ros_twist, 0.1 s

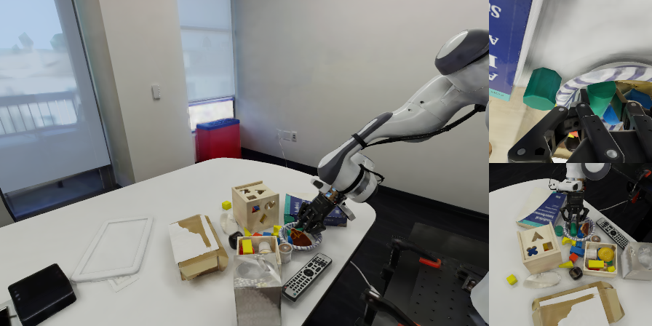R 517 -203 29, 45 38 -81, -79 58 -17, 31. Camera 155 518 612, 60 -71 -37, -77 -63 -4

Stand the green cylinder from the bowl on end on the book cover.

twist: {linear: {x: -0.004, y: -0.001, z: 0.005}, angular: {x: -0.01, y: -0.01, z: 0.03}}
gripper: {position: 0.028}
